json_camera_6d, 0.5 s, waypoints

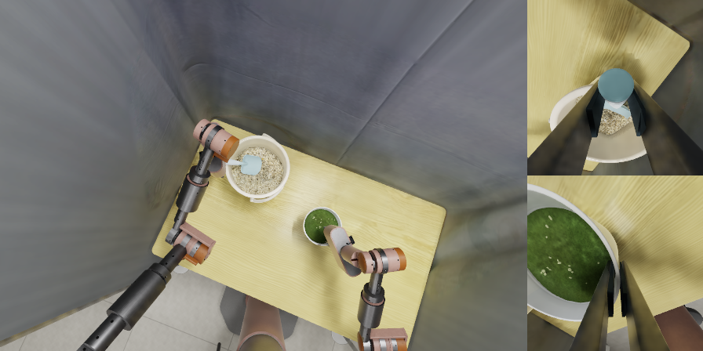R 228 231 948, -5 8 100, 40 91 -6, 5. L -140 -50 926, 1 19 98, -7 -98 19, 23. Camera 1117, 0 -18 -98
{"right": {"position": [0.228, 0.231, 0.948], "rotation": [0.914, -0.398, 0.078, 0.402, 0.914, -0.056], "gripper": 0.005}, "left": {"position": [-0.140, -0.050, 0.926], "rotation": [-0.998, 0.068, -0.007, -0.068, -0.979, 0.191], "gripper": 0.023}}

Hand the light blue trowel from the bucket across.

{"right": {"position": [0.136, 0.235, 0.955], "rotation": [0.908, -0.412, 0.079, 0.416, 0.909, -0.036], "gripper": 0.000}, "left": {"position": [-0.141, -0.053, 0.916], "rotation": [-0.997, 0.071, 0.038, -0.063, -0.981, 0.185], "gripper": 0.000}}
